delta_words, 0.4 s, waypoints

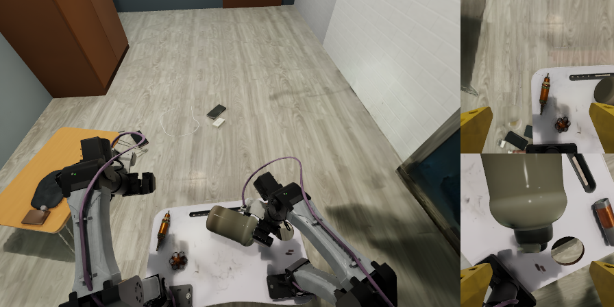R 108 733 269, -13 99 7, 45 0 89, 94. L -315 585 341, -2 90 43, 99 -2 10, 94. Camera 881, -2 78 62, 100 2 0

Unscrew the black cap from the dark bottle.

R left 3 down 12 near 8 tipnear 1 ccw 4 tipright 1
